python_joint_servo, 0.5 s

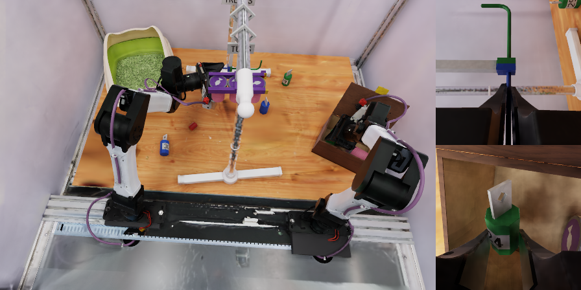R joints -24 85 43 -18 -18 3, 304 -381 53, 56 9 -82, -29 -91 -30, 31. L joints -16 112 62 47 53 94, 475 49 214, 36 -93 -3, 0 4 -100, 5. Camera -193 27 921, 46 2 -89, 6 -100 1
right.servo_j([-0.427, 1.490, 0.754, -0.309, -0.318, 0.052])
right.gripper.move(0.031)
left.servo_j([-0.281, 1.963, 1.076, 0.828, 0.921, 1.636])
left.gripper.move(0.005)

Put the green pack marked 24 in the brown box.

right.servo_j([-0.429, 1.490, 0.746, -0.302, -0.328, 0.060])
right.gripper.move(0.019)
left.gripper.move(0.000)
